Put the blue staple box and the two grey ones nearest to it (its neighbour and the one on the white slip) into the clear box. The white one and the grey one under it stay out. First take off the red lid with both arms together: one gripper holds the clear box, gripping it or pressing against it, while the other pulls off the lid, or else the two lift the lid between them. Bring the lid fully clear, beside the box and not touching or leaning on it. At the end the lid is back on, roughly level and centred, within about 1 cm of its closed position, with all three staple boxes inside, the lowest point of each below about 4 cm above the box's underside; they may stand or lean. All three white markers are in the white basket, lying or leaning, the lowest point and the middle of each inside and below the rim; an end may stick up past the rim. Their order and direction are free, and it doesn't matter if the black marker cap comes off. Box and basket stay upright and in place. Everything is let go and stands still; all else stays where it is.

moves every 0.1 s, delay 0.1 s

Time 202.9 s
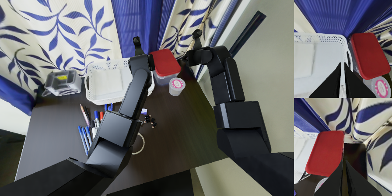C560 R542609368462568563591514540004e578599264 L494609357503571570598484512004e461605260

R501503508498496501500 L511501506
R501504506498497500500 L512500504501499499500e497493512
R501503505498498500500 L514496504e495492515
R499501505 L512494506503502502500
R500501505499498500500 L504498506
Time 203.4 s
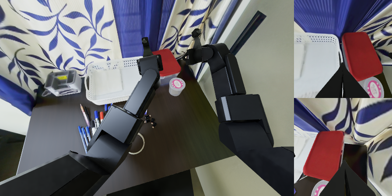C560 R542610371458569559588517544000e579596268 L501610358505569572598482511000e460603265

R500502505499497500500 L506500504501499500500
R501501505 L509497504e495492513
R502500503 L510495502e494492513
L503492505502502502500
L496495504
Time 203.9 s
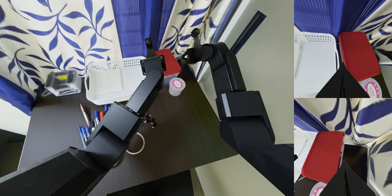C560 R542611373456569558587517546000e580595270 L504611359505569572598481511000e459601268

L496496503
L497496503
L497495504
L498496503
L498497502
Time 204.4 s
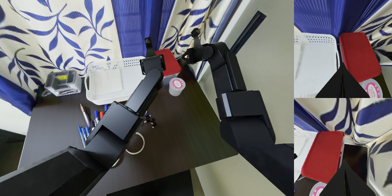C560 R543611373456569557587517546000e580594270 L504611359505569572598482511000e459601268

hold
hold
hold
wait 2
R497503507499499500500 L498502507
R494507514 L496506514501499500500
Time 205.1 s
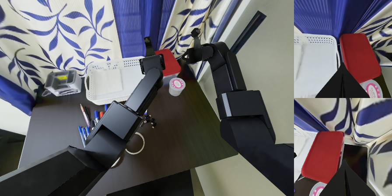C560 R542611373456569557587517546000e580594271 L503610360504568573598482511000e459600269

R494510516 L495509516
R493513512 L497511513e492490514
R492517505 L500511507e491492512
R491516501 L498508505501501504500
R491514499 L504510500
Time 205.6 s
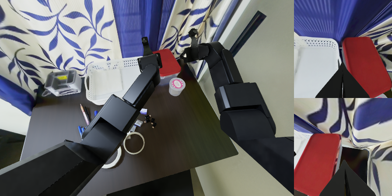C560 R542616379456569557587517546000e580591276 L500615367503567574597481513000e456598273

R492512498 L509512498
R492508498 L510507497
R493505497 L509504496e500497503
R490503496 L514501497e502495506
R486502495 L515497501
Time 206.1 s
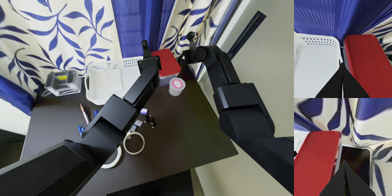C560 R541619379456569557587518546000e579591276 L501619367503568573597482514000e456598273

R479500494 L514497504
R476501491 L518497502
R482501493 L519498499
R489501495 L520496497499502498500e506494506
R494494497 L516488497e501492509
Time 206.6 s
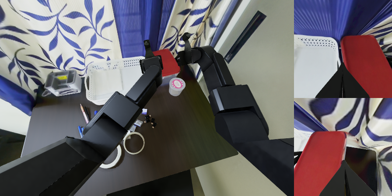C560 R536619378456569557587518546000e576592275 L502619368500568573597483515000e457596275

R494487497 L514479499501503500500
R492480497 L513474499502503499500
R492476498 L513469499503503498500
R493474493502499502500 L515467494503503499500
R495474489 L516467489503503499500e495490511
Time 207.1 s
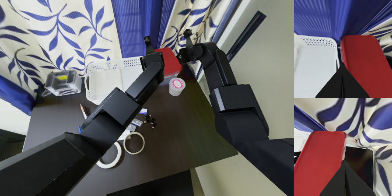C560 R536614377457571556587517546000e576592275 L503614367500570571597483517000e456594278

R495481491502499502500 L517476491503504498500e496492509
R494492494 L515484497503505500500
R494499496 L513491497501503499500
R494501496 L514492497501503499500
R494500496 L514491497502503499500
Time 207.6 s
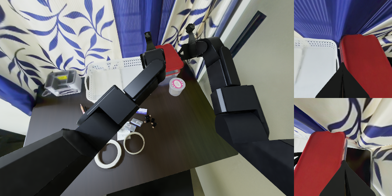C560 R537608375456570557587517546000e576593274 L503609366500569572597483516000e454592281

R494500496 L514491497502503499500
R493500497 L513492497501503499500
R492499497 L512492498501503499500
R492499498 L511492498
R492499498 L510492499
R492499498 L510493499
R492499498 L510493499
R492499498 L510493499
R492499498 L510493499
R492499498 L510493498
R492500498 L510493499
R492499498 L510493499
R492499498 L510493499
R495499483 L513493485501503499500
R499500469500500501500 L516493471501504499500
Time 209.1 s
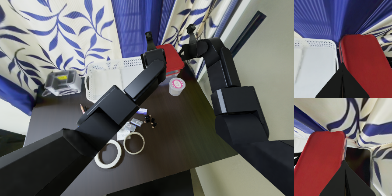C560 R537608374457570557588518545000e577594272 L504608365500569572597483516000e454592280

R498501472 L517496473501505498500
R497498471501500501500 L517504468499505498500
R496492469502500501500 L516503464499504499500
R497490468503500501500 L517503463500505499500e495507489
R498493466502500501500 L517506462498506499500e495506490
